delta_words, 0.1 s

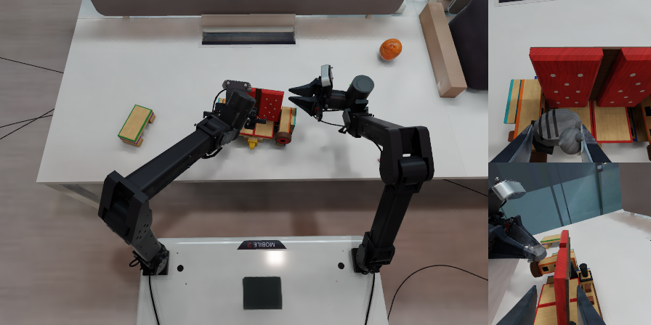R 152 738 504, -99 0 14, 14 24 96, 37. L -13 751 455, 11 70 70, 99 0 -15, 44. Camera 907, 1 93 36, 100 -1 0

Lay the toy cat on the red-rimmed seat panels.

R right 0 tipaway 0 L right 23 down 6 near 13 tipaway 0 close 44
